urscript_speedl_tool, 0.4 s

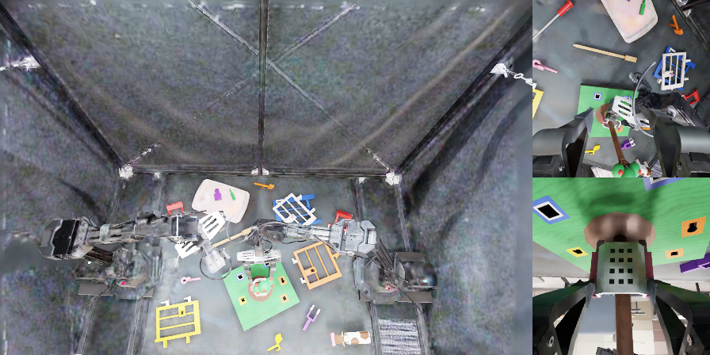R 12 1150 157, 5 75 -65, 100 0 8, 52. L -131 912 251, 26 95 17, 75 -31 59, 63. Camera 1249, 3 90 44, 100 -3 0

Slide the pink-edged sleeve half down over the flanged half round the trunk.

speedl(in_tool([0.016, 0.001, 0.019, 0.00, 0.00, 0.00]), a=5) # right
rq_move(211) # right
speedl(in_tool([0.000, 0.000, 0.000, 0.00, 0.00, 0.00]), a=5) # left
rq_move(8) # left
